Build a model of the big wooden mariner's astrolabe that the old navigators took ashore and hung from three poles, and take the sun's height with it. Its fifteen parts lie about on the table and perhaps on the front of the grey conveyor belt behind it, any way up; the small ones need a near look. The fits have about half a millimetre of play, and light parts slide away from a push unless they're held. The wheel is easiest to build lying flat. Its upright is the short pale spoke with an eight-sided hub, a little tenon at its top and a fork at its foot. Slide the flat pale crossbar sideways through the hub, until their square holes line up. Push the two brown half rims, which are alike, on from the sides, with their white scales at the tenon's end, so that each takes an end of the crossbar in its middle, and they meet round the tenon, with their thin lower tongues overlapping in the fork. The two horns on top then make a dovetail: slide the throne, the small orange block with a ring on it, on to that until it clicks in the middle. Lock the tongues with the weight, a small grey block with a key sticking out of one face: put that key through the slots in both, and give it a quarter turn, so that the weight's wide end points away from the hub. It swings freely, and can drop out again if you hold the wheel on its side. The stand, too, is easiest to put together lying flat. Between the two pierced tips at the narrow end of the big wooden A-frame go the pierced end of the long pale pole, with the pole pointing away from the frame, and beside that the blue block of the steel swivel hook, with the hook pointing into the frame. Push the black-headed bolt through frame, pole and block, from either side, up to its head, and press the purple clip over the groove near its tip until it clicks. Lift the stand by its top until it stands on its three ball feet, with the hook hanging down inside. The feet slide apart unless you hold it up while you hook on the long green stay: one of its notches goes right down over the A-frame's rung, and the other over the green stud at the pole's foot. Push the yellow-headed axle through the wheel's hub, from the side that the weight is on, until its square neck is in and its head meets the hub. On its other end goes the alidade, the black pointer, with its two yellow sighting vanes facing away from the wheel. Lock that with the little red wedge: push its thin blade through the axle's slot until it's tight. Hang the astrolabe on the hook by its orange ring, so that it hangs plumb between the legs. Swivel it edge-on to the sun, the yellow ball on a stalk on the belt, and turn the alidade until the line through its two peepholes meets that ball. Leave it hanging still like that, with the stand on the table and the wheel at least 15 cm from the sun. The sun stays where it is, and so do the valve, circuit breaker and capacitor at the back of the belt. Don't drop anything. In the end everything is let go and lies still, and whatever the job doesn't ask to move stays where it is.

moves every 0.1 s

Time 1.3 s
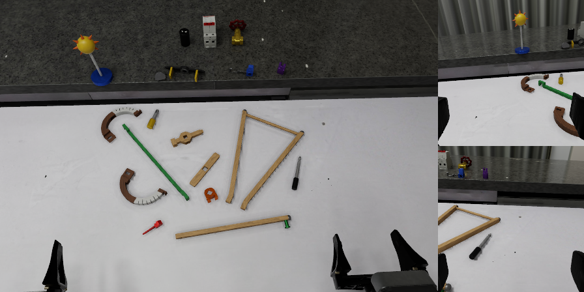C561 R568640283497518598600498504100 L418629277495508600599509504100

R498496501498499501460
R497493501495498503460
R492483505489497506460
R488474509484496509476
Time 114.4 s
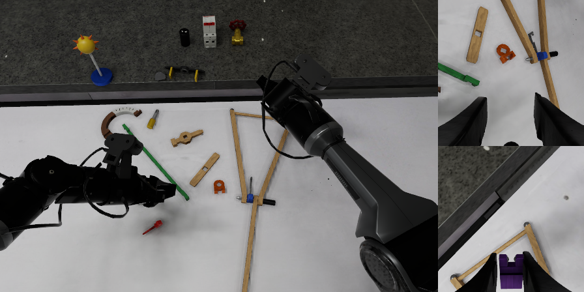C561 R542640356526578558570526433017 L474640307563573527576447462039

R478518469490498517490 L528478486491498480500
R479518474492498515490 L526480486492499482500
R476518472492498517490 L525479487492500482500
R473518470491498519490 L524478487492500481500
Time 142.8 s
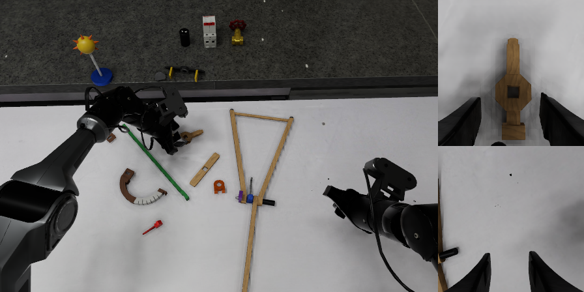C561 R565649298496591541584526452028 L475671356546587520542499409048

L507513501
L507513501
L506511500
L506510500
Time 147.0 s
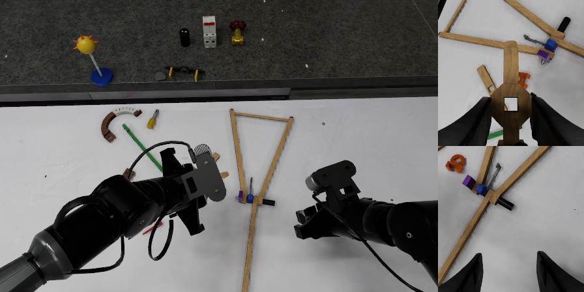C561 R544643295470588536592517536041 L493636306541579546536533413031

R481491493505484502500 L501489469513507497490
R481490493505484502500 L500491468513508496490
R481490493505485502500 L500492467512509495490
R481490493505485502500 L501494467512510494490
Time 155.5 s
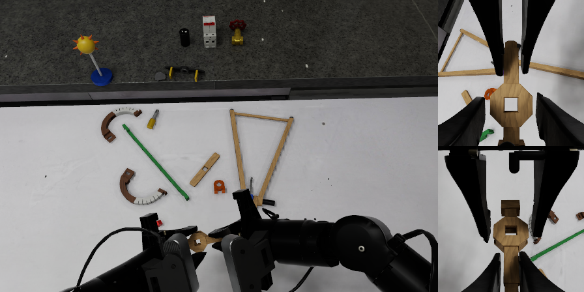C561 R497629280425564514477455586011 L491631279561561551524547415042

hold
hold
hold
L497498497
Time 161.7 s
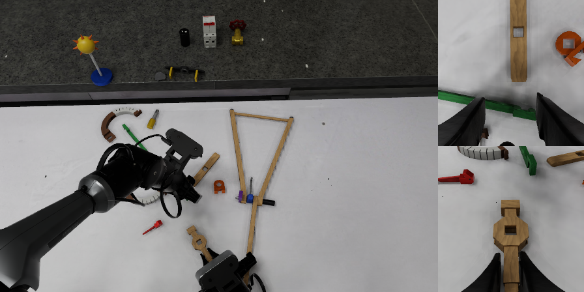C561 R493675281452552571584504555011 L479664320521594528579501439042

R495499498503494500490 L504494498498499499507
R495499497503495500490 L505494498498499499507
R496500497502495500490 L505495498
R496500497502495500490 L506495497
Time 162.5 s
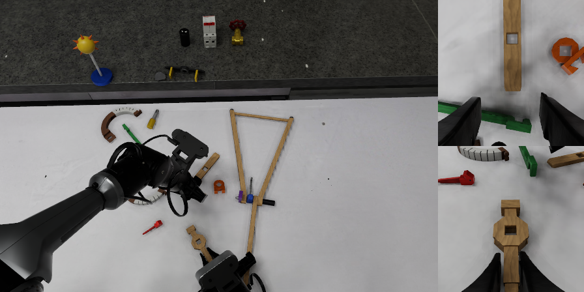C561 R493676281451551571583504555011 L482666321521594527579500439048

R496500497502495499490 L500490496
R496500497501495499490 L499490496
R497500497501496500490 L499490497
R497500497 L500491498
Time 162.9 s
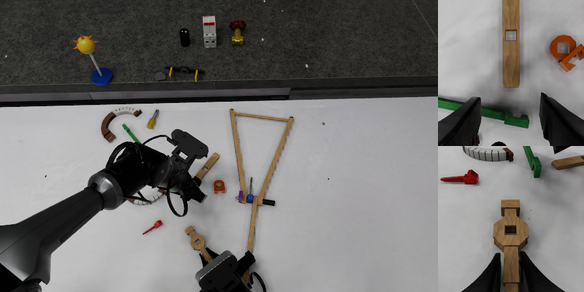C561 R492676281449550570582503558011 L482665320521594526580499440048

R498500498 L500493500
R499500498 L500497500
hold
hold
hold
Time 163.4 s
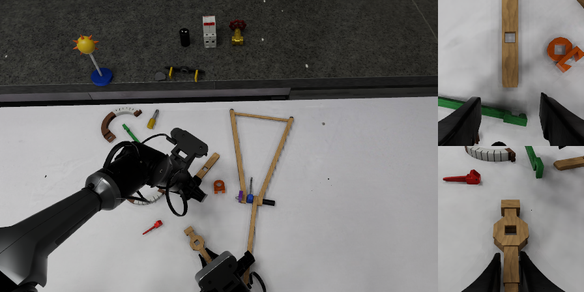C561 R492676281448550570581503558011 L482664320521594526580499440048

L501506502500500500486
L503512503500500500486
L505519505500500500493
L505524507
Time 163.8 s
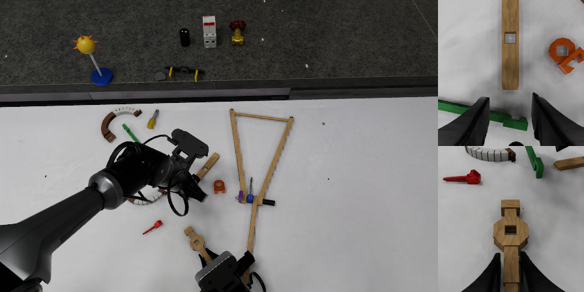C561 R492676281448550570581503558011 L482667321521594526580499440035

L505523507
L505518506
L505515506
L505513505
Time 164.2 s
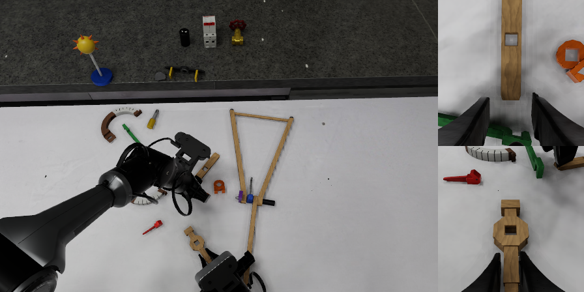C561 R492676281448550570581503558011 L483672322521594526581498441035

L504512505
L504512505
L504510504
L503510504
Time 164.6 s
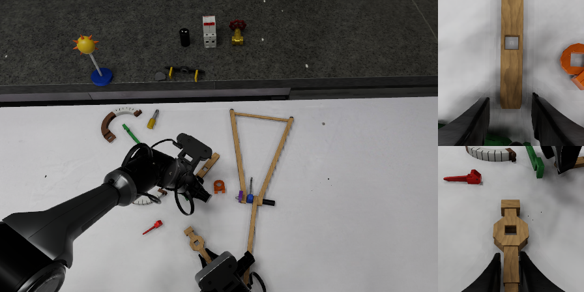C561 R492676281448550570581503559011 L484674323521594526581498441035

L503509503
L503507503
L502505502
L502504502
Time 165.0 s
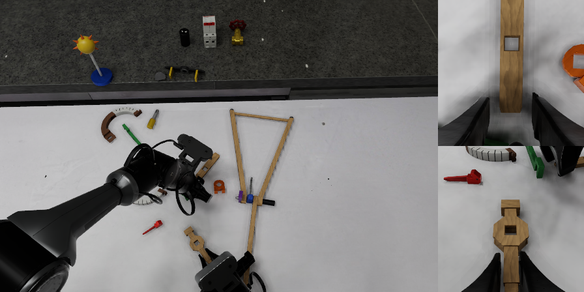C561 R492676281448550570581503559011 L484676323521594526581498441035

L502503502
L502503502
L501503501
L501502501501501500466
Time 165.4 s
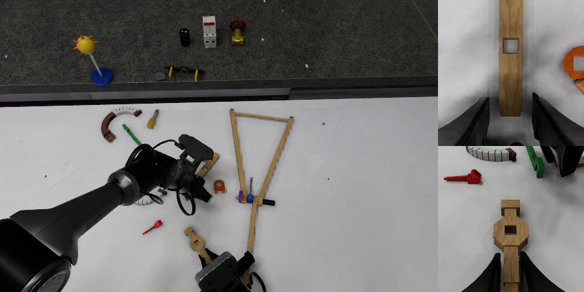C561 R492676281448550570581503559011 L484676324521594526580499440027

L500501501500501500466
L500501500500500500482
L499501500500500500484
L499501499500500500484
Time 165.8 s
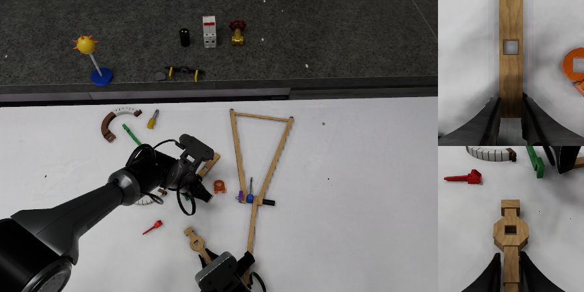C561 R492676281448550570581503559011 L485676324522594527580499440017

L499500500500500500484
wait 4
L499494499
L499487500
L498476499
L497466498501500500490
L494454489503501498490
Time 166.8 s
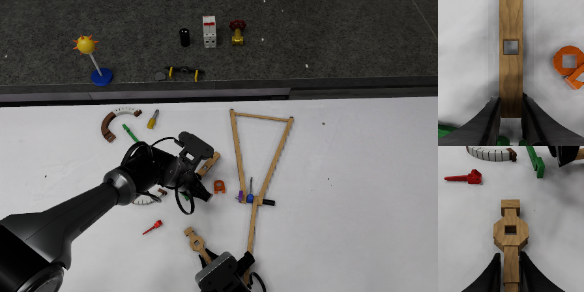C561 R492676281448550569581503559011 L484670323522594526579498439017

L490447480505502497490
L484448467505503497490
L481452459504504497490
L482463458503504498490
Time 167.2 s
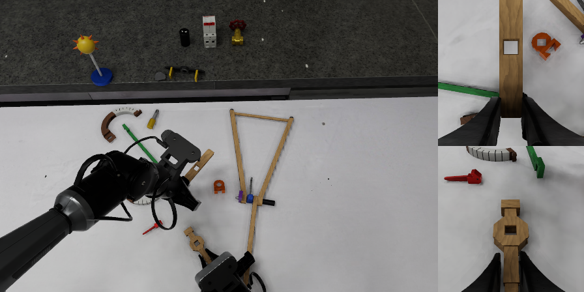C561 R492676281448550569581503559011 L479653313527591532577499437017

L483473461502504498490
L485480463501504499490
L485488462501504499490
L485493460501505499490
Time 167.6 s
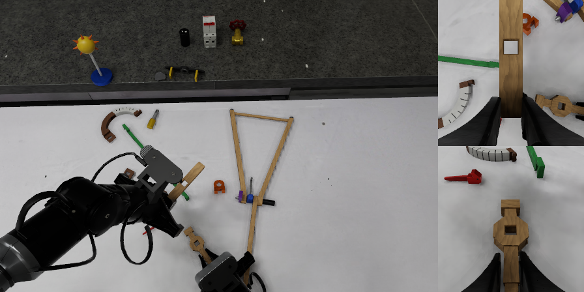C561 R492676281448550569581503559011 L474644300530589533575500433017

L485497460500505499490
L486504462500505500490
L486511462499505500490
L486517463498506501490
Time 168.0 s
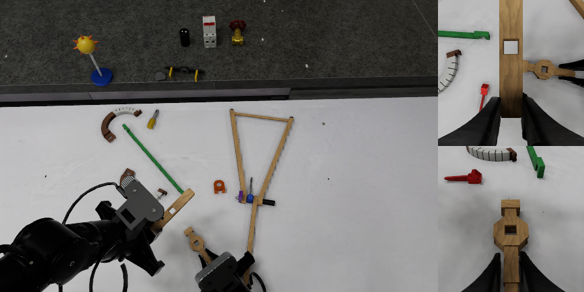C561 R492676281448550569581503559011 L469644286533589532570500429017

L488523467497506502490
L491529470497506503490
L492533472496505503490
L492537475495505504490
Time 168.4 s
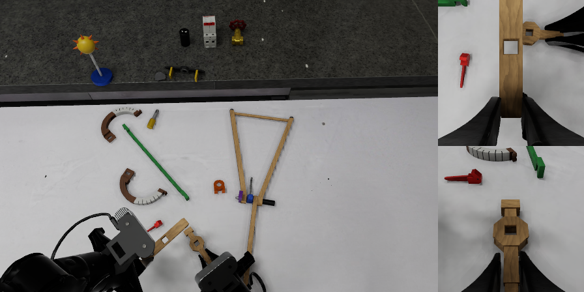C561 R492676281448550569581503559011 L465652275533590528565499424017

L492540478495505505490
L493539481494505506490
L495539485494504507490
L496537488494503507490
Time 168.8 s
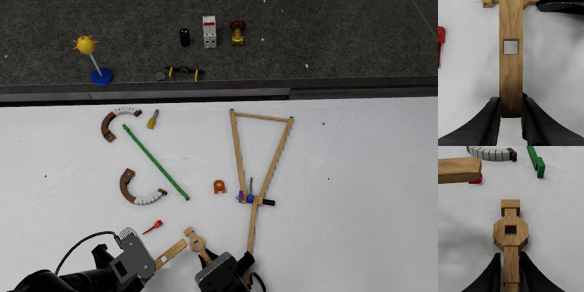C561 R492676281448550569581503559011 L463662269531592523561499421017

L497532491494502506490
L497529495495501505490
L498527496496500504490
L498525497496500503490
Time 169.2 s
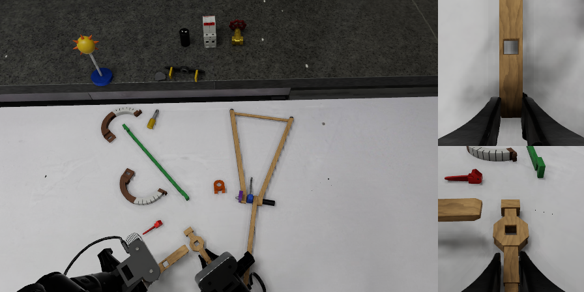C561 R492676281448550569581503559011 L463668268530593521560499420017

L497521496496500503490
L497519496496500503490
L496519497496500504490
L496519497496500504490
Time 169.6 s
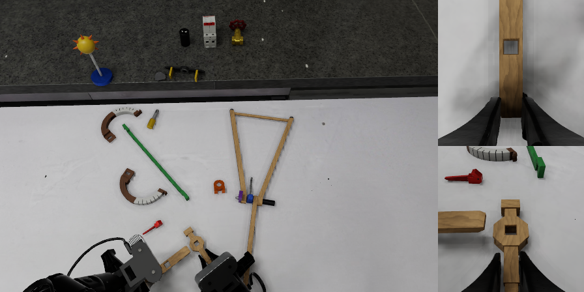C561 R492676281448550569581503559011 L463671268530593521559499419017

L496519496496500504490
L496518496496499503490
L495517495496499503490
L495514495496500503490
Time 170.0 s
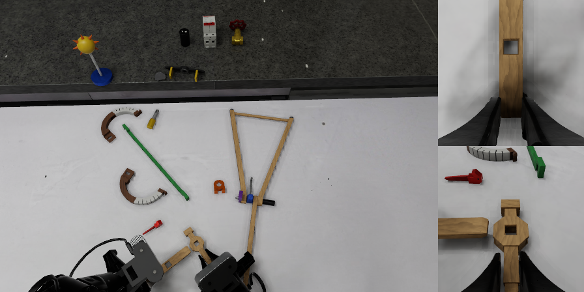C561 R492676280448550569581503559011 L463673268530593521559499420017

L495512495496500504490
L495512495496500504490
L495512495496499504490
L495511495496500504490
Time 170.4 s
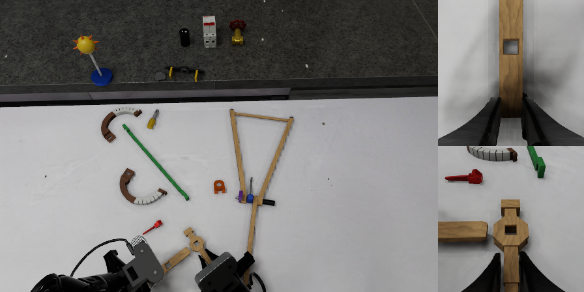C561 R492676280448550569581503559011 L463675268529593520559499419017

L496508496497500503490
L497505497
L498503498
L499502498
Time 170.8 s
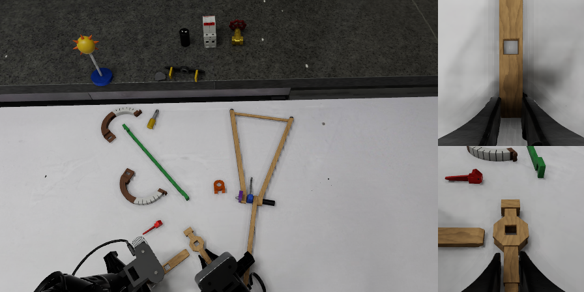C561 R492676280448550569581503559011 L462676267527594519559499420017

hold
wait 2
L501500500
L501499502501500500490
L502499502
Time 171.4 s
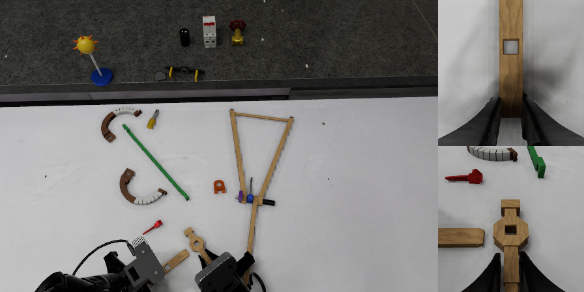C561 R492676280448550569581503559011 L462676267527594519559499419017

L503498503501500499490
L503498503
L502498503
L502498503
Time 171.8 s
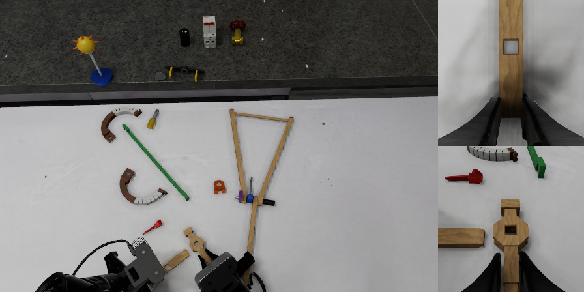C561 R492676280448550569581503559011 L462676267527594519559499419017

L502499503
L502498503
L502498503
L502499503
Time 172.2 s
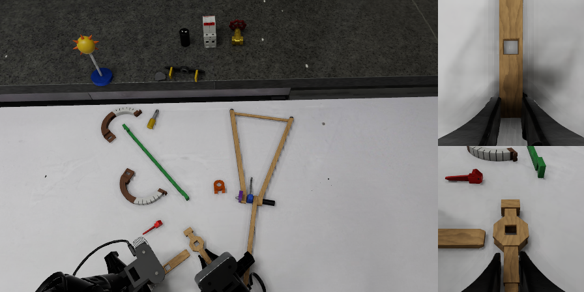C561 R492676280448550569581503559011 L462676267528594519559499419017

L502499502
L502498502
L501498502
L501499502
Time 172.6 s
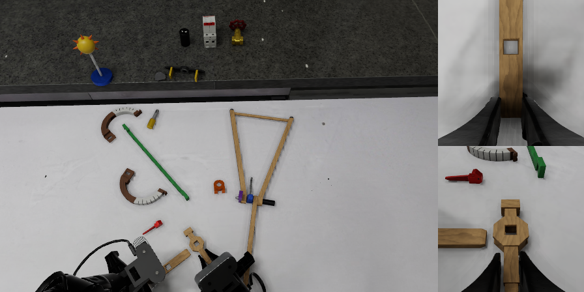C561 R492676280448550569581503559011 L463676267528594519559499419017

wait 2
L501499502
L501499502501500499490
L500499502
L500499502501500498490
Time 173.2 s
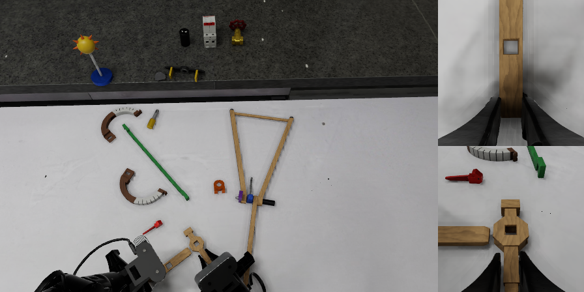C561 R492676280448550569581503559011 L463676268529594520559499419017

hold
hold
L498501499
L498501498
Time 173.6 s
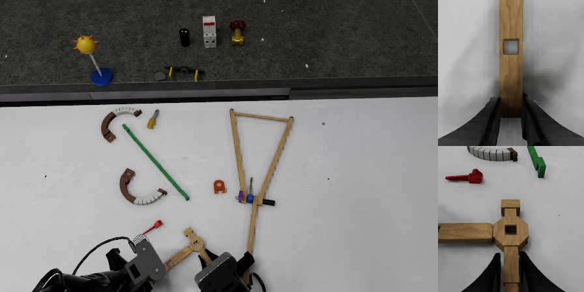C561 R492676280448550569581503559011 L464675269530593520559499419017

L498501498
L498501498
hold
hold
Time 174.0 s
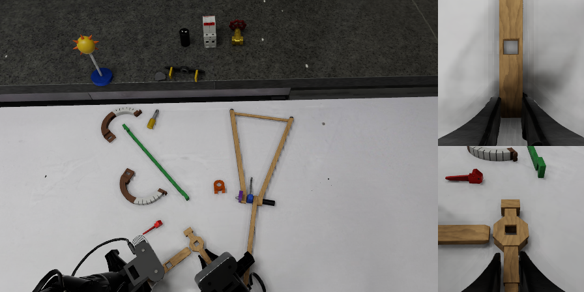C561 R492676280448550569581503559011 L463676268530593520559498419017

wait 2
L501499501
hold
L502500502
L503500502
L504500503
L504500503
L505500503
L506500503
L506500504500500501490
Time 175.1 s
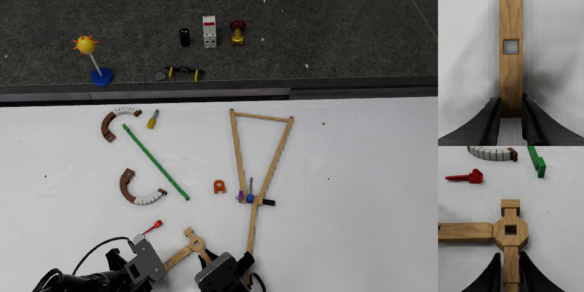C561 R492676280448550569581503559011 L464675269530593520560498420017

L505500504
L506500503
L506500503
L506500503
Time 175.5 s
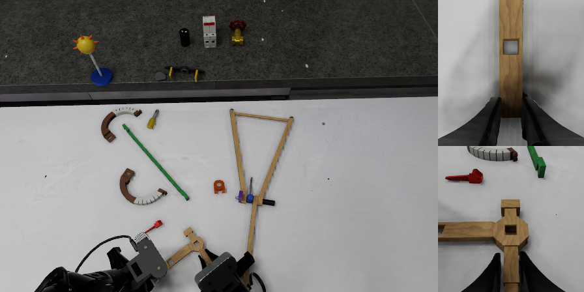C561 R492676280448550569581503559011 L464676270529593521560499420017

L506500503
L506500502
L505500502
L505499503
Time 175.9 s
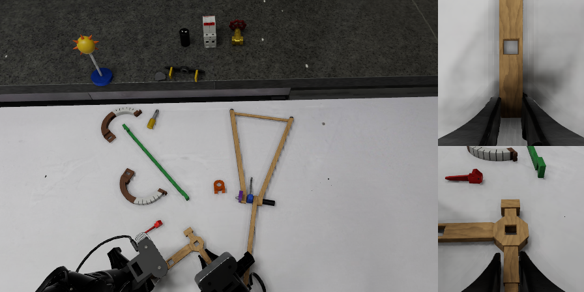C561 R492676280448550569581503559011 L464676269529594520560499420017

L505499503
L505499503
L504499502
L504499502
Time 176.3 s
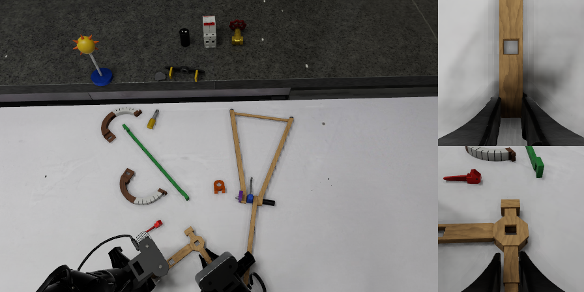C561 R492676281448550570581503558011 L465676270529594520561499420017

L503499502
L503499502
L503499501
L503499501
L502499501
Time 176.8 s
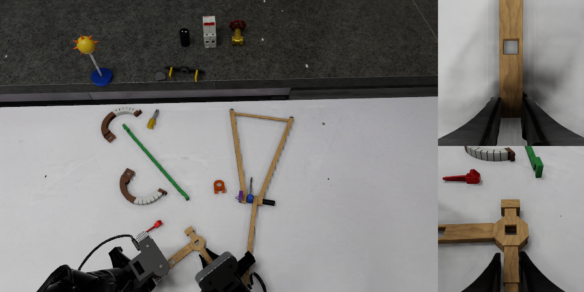C561 R492676281448550570581503558011 L465676270529594520561498421017

L502499501
R498499499 L502499502
L502499502
L502499501
R498500499 L502499501
R498500499 L502499501
R498500499 L502499501
R498499499 L501499501
R498500498 L501499501
R498500498 L500499500
R498500499 L499499499
R498500498 L497499497
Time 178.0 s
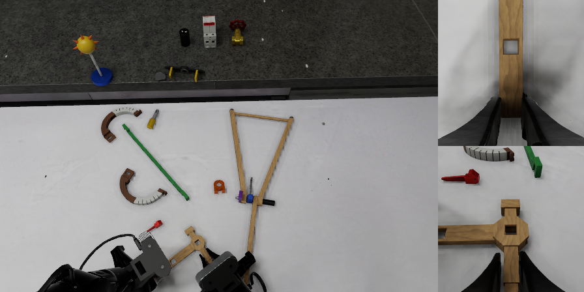C561 R493676281449550570582503558011 L465676270529594520558499419017

R498500498 L494499495
R498499499 L493499495
R498500499 L493499494
L495499495
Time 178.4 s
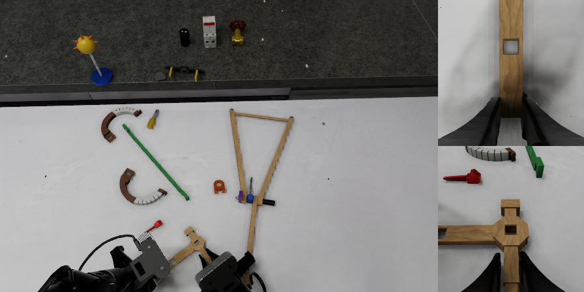C561 R492676281448550570581503558011 L465676270529594520558500419017

L497499496
L498499496
L498499497
L499499498
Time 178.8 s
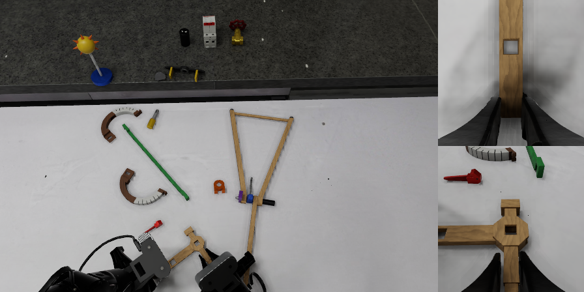C561 R492676281448550570581503559011 L465676270529594520559500419017

L500499499
hold
L501499500
hold
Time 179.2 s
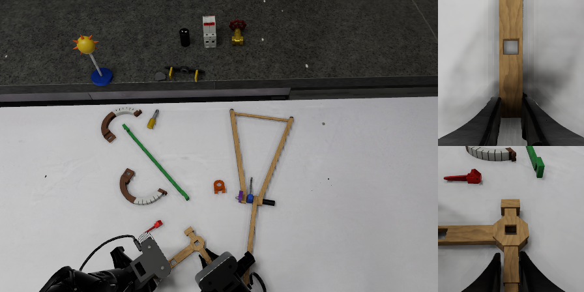C561 R492676281448550570581503559011 L465676270529594520559500419017

L502499500
hold
hold
L499499498
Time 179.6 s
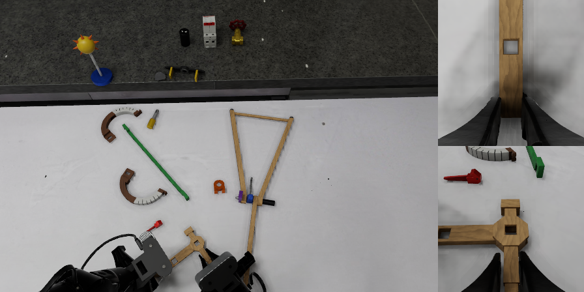C561 R492676281448550570581503559011 L466676270529594521560499420017

L499499498
L499499498
L499499498
L499499498
L499499498
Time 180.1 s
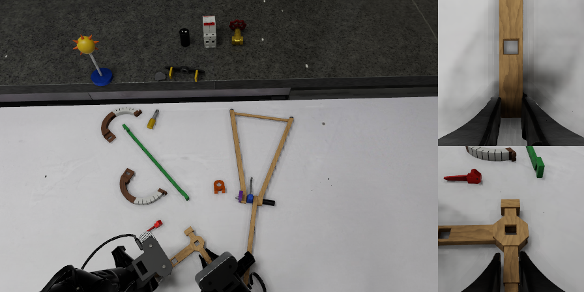C561 R492676281448550570581503559011 L466676270529594521560499420017

L499499498
hold
hold
hold
